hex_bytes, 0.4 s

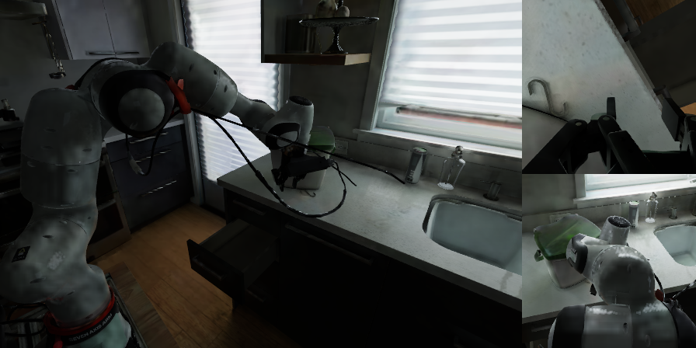R 98 460 836, -4 96 27, -94 5 -33, 48. Camera 548, 0 44 90, 100 1 0

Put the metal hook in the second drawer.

7F859282F7D168383D749
